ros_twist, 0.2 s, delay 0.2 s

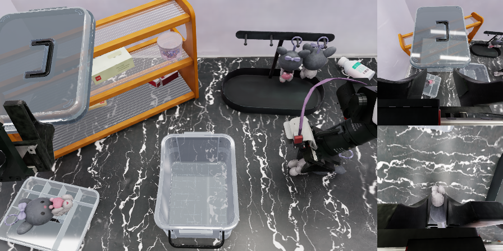R 338 -222 48, -3 64 -77, 100 9 3, 32. L 226 268 359, 95 9 -28, 9 -100 0, 69. Camera 4 0 705, 56 7 -83, 4 -100 -6

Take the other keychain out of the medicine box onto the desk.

right_twist: {linear: {x: -0.001, y: -0.001, z: -0.020}, angular: {x: 0.00, y: 0.00, z: 0.00}}
right_gripper: {position: 0.000}
left_twist: {linear: {x: 0.000, y: 0.000, z: 0.000}, angular: {x: 0.00, y: 0.00, z: 0.00}}
left_gripper: {position: 0.029}
